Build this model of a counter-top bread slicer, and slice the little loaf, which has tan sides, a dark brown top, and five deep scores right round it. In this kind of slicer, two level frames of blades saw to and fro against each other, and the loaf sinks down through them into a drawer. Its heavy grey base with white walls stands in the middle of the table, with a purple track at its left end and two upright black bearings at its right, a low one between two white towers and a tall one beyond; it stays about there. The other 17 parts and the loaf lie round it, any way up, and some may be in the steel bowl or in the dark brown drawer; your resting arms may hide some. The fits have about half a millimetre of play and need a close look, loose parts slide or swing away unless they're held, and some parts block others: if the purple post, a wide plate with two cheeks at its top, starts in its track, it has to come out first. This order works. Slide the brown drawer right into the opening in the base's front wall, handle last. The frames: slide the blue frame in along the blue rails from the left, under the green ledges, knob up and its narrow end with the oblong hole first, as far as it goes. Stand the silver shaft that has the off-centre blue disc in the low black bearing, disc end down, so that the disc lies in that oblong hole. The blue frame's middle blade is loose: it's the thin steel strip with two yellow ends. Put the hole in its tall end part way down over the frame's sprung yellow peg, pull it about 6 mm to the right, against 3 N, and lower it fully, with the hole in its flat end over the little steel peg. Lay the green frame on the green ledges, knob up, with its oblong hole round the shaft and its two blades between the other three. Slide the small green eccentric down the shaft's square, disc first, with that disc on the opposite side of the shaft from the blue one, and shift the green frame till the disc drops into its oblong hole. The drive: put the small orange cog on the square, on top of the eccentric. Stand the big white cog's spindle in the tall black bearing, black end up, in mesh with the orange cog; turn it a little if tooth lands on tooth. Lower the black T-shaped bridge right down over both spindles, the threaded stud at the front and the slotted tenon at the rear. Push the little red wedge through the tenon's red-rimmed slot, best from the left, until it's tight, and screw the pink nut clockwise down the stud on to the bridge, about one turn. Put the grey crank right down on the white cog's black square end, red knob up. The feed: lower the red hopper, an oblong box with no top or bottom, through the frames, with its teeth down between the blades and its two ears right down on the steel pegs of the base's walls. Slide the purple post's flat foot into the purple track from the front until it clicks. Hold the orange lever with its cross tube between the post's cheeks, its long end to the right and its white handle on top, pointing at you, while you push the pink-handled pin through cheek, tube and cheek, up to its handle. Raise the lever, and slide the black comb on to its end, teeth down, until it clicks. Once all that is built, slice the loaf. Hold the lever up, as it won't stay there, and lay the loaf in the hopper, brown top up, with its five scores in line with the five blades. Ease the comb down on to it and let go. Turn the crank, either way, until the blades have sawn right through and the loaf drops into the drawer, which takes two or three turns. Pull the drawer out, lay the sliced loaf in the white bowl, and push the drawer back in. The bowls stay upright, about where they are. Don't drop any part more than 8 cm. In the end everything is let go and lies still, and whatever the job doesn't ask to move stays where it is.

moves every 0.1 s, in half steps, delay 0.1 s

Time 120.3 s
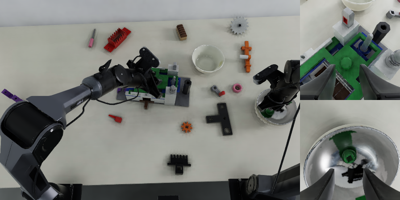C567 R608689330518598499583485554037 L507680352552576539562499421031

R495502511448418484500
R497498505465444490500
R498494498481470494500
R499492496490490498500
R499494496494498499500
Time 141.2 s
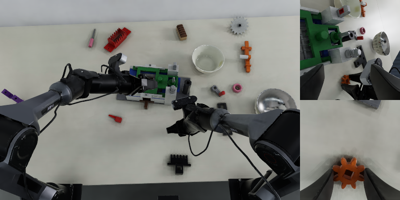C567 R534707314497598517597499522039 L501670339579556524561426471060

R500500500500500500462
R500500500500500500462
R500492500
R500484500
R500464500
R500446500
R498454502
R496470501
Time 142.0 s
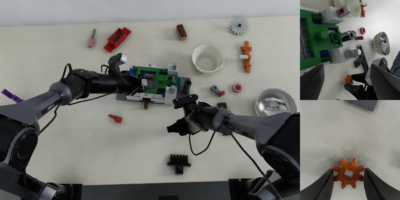C567 R535703314497598517597499522039 L501670339579556524561426471060

R496484501
R495488503
R495488503
R493488505
R495490503
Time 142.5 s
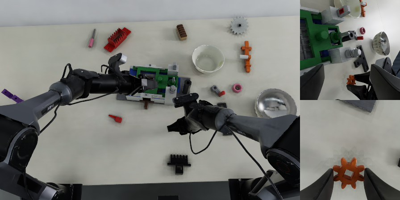C567 R534701314497598517597499522039 L501670339579556524561426471060

R498494502
hold
hold
hold
hold
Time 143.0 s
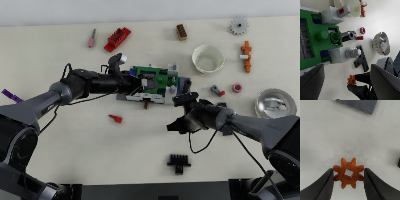C567 R534700315496598517597500522039 L501670339579556524561426471060

R502464548502496498490 L464472523507502497500
R504426595505494497490 L429444546511506494500
R507400628507490495490 L402420564518510492500
R507394635505488495490 L395410567523512491500
R488404628503484497490 L429440542516510493500
R469412624502482500490 L467472517507508497500
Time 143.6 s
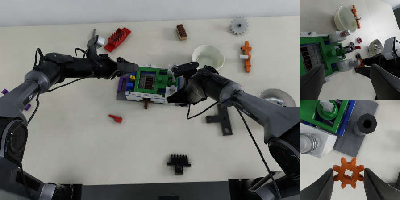C567 R533682337496597523596498527039 L485657350583549527556426463060

R441454590500480502490 L493498503
R424490559497482503490 L502506500
R445514525496488501490 L504508501
R468516505494494499490 L503506503
R488512497 L503506503
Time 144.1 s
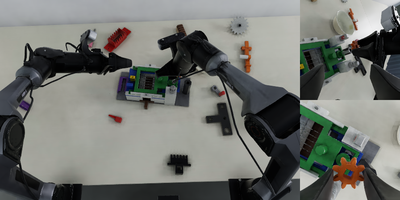C567 R523674353492597522593500536039 L483655351584548526554426460060

R494508499
R494508499
R494508499
R496506499
R498504500
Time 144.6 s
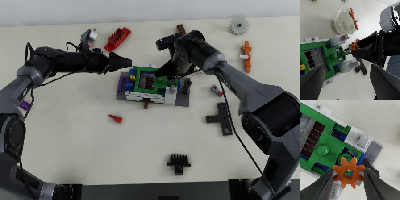C567 R522675353492598521593500537039 L483656351584548525554426460060

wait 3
R498506498498498500490
R499512496496496499490
R497516493496496499490
R499512494
R501506496
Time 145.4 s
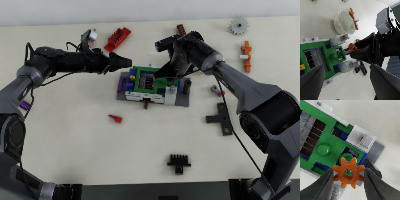C567 R522677353492598519593500538039 L483656351584548525554426460060

R503506497
R503504497
R503504497
R503506497
R502504498
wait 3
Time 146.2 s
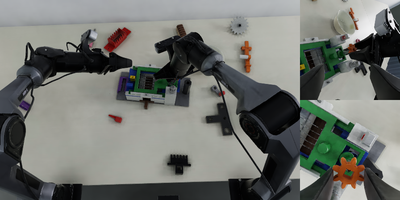C567 R522677352493598518592500539039 L483656351584548525554426460060

R500502500
R502502498498498500490
hold
hold
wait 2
R504500501
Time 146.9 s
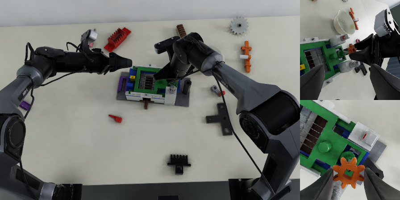C567 R522678352492598518592500540039 L483656351584548525554426460060

R506500501500500498490
R504500501
R504500501
hold
R504500501
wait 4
R504500501
R505500503500498498490
R503500503
hold
R500506502
R500514502
R500520502
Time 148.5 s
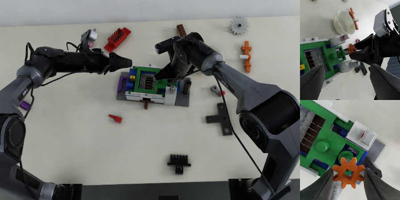C567 R523678352493598517592499540039 L483656351584548525554426460060

R497522503
R496522507
R497526505
R497526503
R497524503
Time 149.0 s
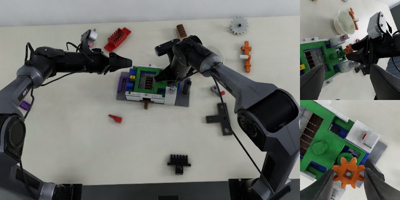C567 R522682352493598517592499540039 L483656351584548525554426460060

R497518503
R497518503
R497518503
R497516503
R498514502
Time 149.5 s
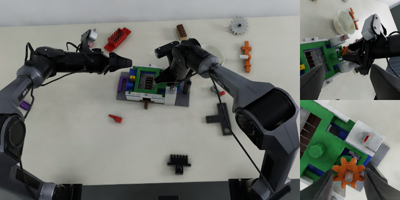C567 R522685352493598517592499540039 L483656351584548525554426460060

R497508503
R498506502
R498506502
R498506502
R500506502
R500506500
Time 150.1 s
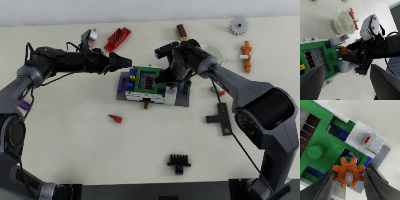C567 R522686353493598518592499540039 L483656351584548525554426460060

R500506500
R500504500
R500504498
R500504498
R500504498
R500504500
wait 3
R500500498500500500514
R500498498500500500510
R500498500500500500508
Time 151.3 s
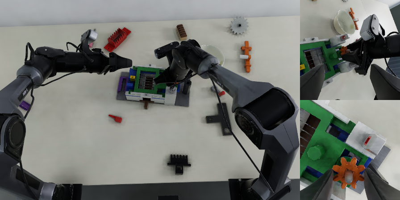C567 R522686353493598518591499541044 L483656351584548525554426460060

R500490500
R503468495
R505448489
R533428507504502501500
R557410529510504502500
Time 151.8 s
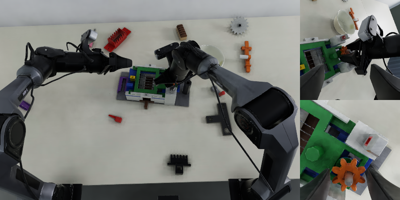C567 R523686353493598518591499541048 L483656351584548525554426460060

R595424570520508502494
R626440606531514501494
R662454640540520496495
R676468658546522494500
R699476677553526491490
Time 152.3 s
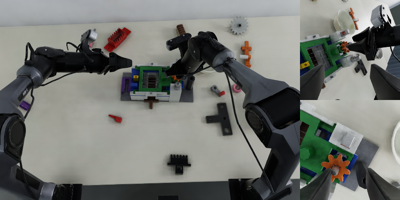C567 R532682360489597522591501540044 L483656351584548525554426460060

R500500500500500500491
R500500500500500500495
R526494520507506497500
R524492513505506497500
R520492511502504498500
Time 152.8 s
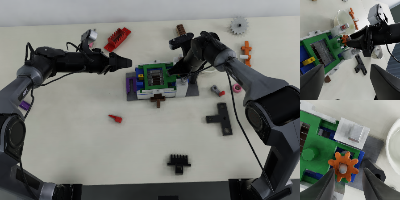C567 R532684361489597523591500541035 L483656351584548525554426460060

R520492511
R520494511503504497523
R520492511502506498523
R515492507502504498513
R505494503
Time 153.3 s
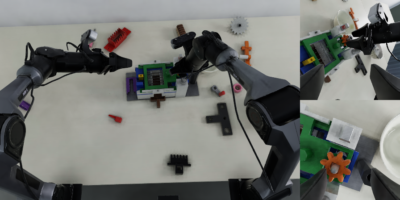C567 R534684362490597524591499540057 L483656351584548525554426460060

R503494503
R503494503
R502494502
R502494502
R502494502
R502484500
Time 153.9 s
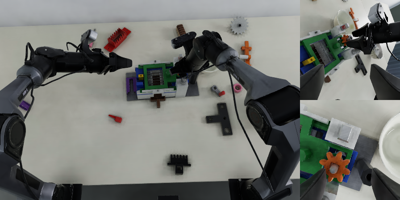C567 R535684362491597524592499540058 L483656351584548525554426460060

R502474500
R500450500
R494428499
R486436497
R486454497
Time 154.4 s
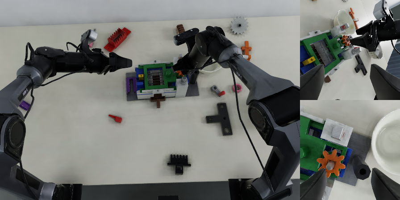C567 R537679363493597524592498539058 L483656351584548525554426460060

R501484494502482502495
R518502494502466502495
R524508493502454500486
R517508496502454502488
R507504497503460505494
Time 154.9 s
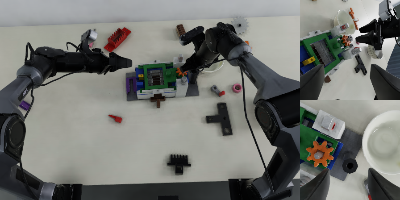C567 R543678362491597522585496552046 L483656351584548525554426460060

R495496497503474505500
R492496498503478505500
R490494498503480505500
R494496499503478507500
R495498497503478507500
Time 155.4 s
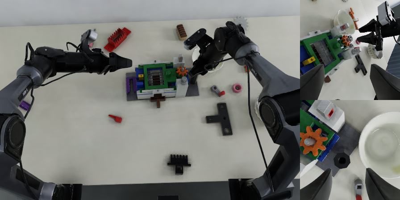C567 R546680362487597520576496565043 L483656351584548525554426460060

R495498497503480505500
R492498498503480505500
R486496499503486505500
R482494498503490507500
R480494498503494507500
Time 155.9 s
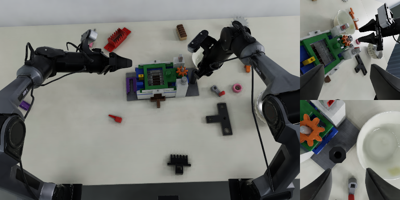C567 R549681362485597519569497573043 L483656351584548525554426460060

R480492500503496507500
R480492500503496505500
R478490499503496505500
R480490500503496505500
R486492499
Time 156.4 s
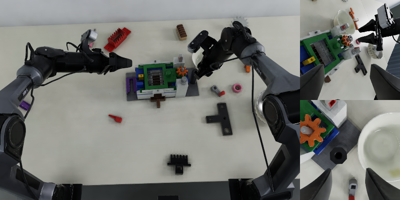C567 R548681362484597519568497573043 L483656351584548525554426460060

R490494500
R496496499
hold
hold
hold
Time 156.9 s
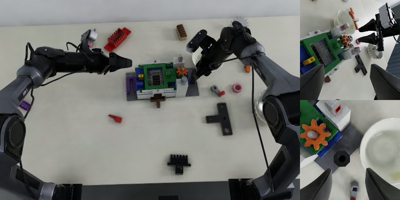C567 R547680362482596520567497574043 L483656351584548525554426460060

hold
R503504503
R505506507500502498500
R497512505500500500500
R489520504
R491520502
R494516501
R496522501
R497528503
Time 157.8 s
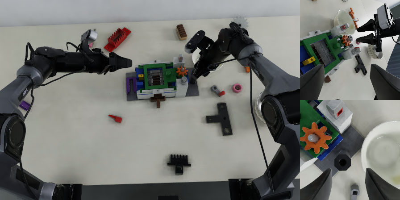C567 R546682363482596521567497574043 L483656351584548525554426460060

R497532505
R497532503
R497528503
R495526503
R495526503
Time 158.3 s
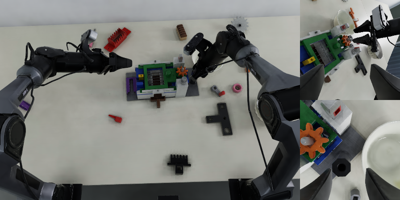C567 R545686364482596521567497574043 L483656351584548525554426460060

R498526502
R498520502
R500514500
R500514500
R500516500
R500514500
R500514500
R500514500
R500514500
R500514500
R500512500
R500512500
R500512500
R500512500
R500512500
R500512500
R500512500
R500512500
R502500498
R505486495
R500488492496498499500
R492490488494496501500
R489490485494496501500
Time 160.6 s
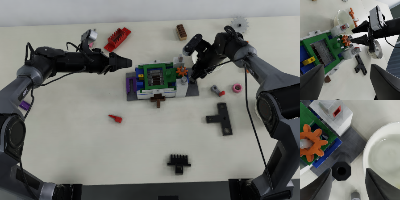C567 R545687364482596521567497574043 L483656351584548525554426460060

R487488487494496501500
R490486490
R495484493
R499482496
R498482498
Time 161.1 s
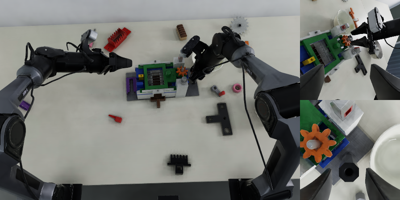C567 R543688362481597517566499575043 L483656351584548525554426460060

R500482498
R500482498
R500484498
R500488500
R500490502
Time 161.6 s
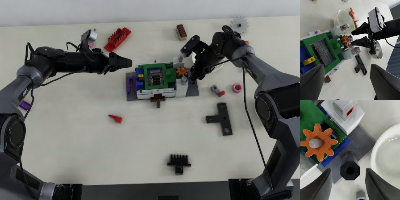C567 R543687362481597516565500576043 L483656351584548525554426460060

R500492502
hold
hold
hold
hold
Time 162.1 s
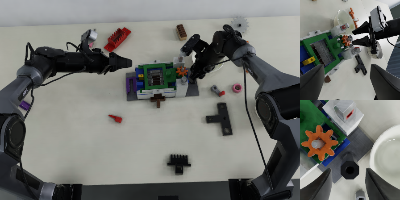C567 R543686362481597517565499576043 L483656351584548525554426460060

R500512502502498500500
R499524504
R497532503
R495536503
R498532502
R498524500
R498518498
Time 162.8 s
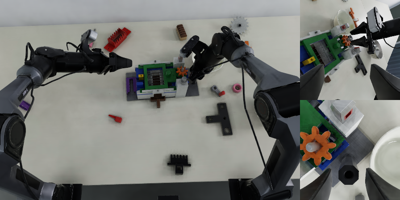C567 R542688363481597518565499576043 L483656351584548525554426460060

R500516498
R500516498500500500460
R500516498500500500460
R500514498498500500472
R500512498498498500475
